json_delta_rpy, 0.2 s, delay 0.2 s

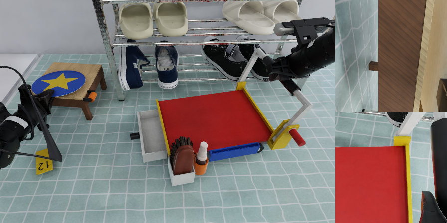R 451 -242 204, 56 10 -82, 17 -98 0, 26. L 474 388 127, 98 -12 -13, 13 -2 99, 4. Camera 6 48 538, 69 0 -72, -1 -100 -1

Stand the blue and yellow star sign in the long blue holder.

{"left": {"position": {"x": -0.4, "y": -0.9, "z": 22.4}, "rotation": {"roll": 0.2, "pitch": 0.4, "yaw": 0.1}, "grip": 0.00}}
